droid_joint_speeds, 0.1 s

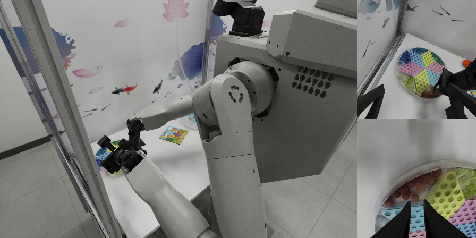R joints -54 1 88 66 37 14 71, 485 268 49, 0 14 -99, 9 99 14, 18. L joints -42 22 25 -135 59 31 -17, 386 403 230, 89 4 -46, 21 -92 34, 89. Camera -262 582 830, 63 -54 -56, -65 -76 0

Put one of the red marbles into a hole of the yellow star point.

[0.02, 0.02, 0.03, -0.03, 0.02, 0.00, -0.04, 0.80, 0.00, 0.00, 0.00, 0.00, 0.00, 0.00, 0.00, 0.00]
